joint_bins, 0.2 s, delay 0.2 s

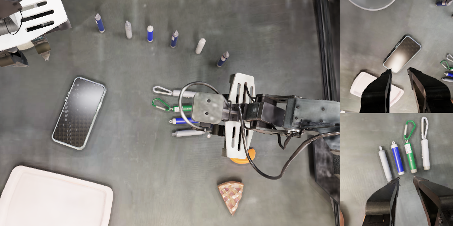R joints -14 -6 46 -2 24 -6, 94 -128 66, 12 41 -90, 99 -12 8, 19. L joints 31 -3 10 1 84 -83, 167 184 199, 0 2 -100, 37 -93 -1, 25. Camera -3 1 701, 16 -7 -98, 0 -100 7

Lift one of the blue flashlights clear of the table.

118 125 150 124 83 136 73 128 128 128 128 128 128 102
